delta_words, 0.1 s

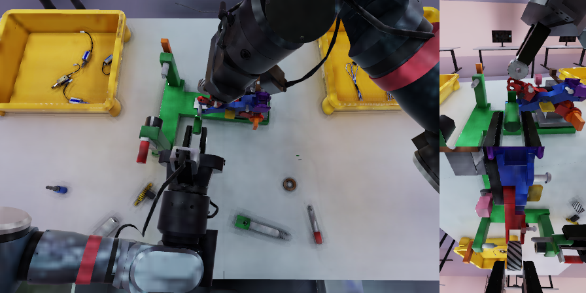R -17 397 248, -47 88 8, -12 2 -99, 17. L -46 453 170, 12 -2 99, 99 1 -12, 16. Camera 602, 0 96 29, 100 0 0

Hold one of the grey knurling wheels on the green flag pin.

R left 2 down 2 near 1 tipaway 0 close 17 L right 0 close 16
